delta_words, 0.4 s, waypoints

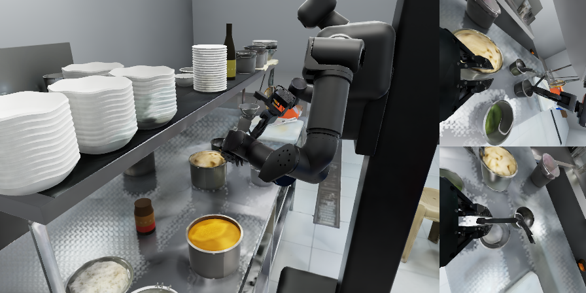R 171 557 1388, -48 86 16, 59 19 79, 20. L 41 561 1169, -7 56 82, 92 36 -17, 26. Camera 701, 0 40 92, 100 0 0

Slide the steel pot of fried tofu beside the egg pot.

R right 8 up 3 near 59 tipaway 2 ccw 7 tipright 1 close 20 L left 5 down 15 away 7 tipaway 0 close 7
